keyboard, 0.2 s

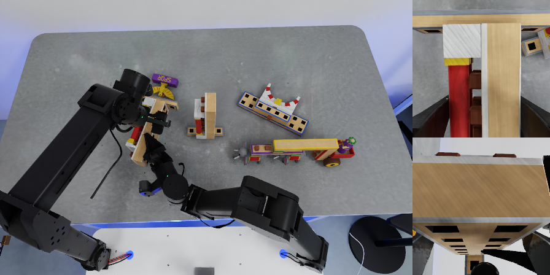R -161 696 300, -47 -5 88, -3 -100 -7, 79. L -172 675 352, 10 94 32, 96 0 -29, 61. Camera 847, 0 91 41, 100 0 0

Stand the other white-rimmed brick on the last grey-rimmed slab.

R> a3 w4 L> x41
